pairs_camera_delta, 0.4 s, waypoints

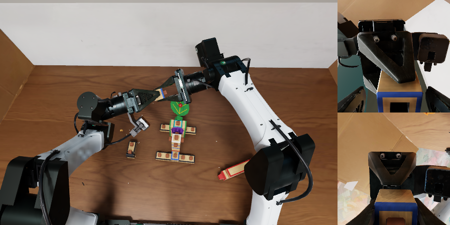R -29 -56 566, -93 27 23, 30 95 12, 31. L -40 -56 564, 95 -30 3, -6 -11 99, 56. Camera 754, -2 -49 -87

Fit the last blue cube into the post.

R: position x=+0 y=+0 z=+0 grip=-31 | L: position x=-34 y=+14 z=-5 rotation rx=+0.3 ry=-0.2 rz=-0.4 grip=+1
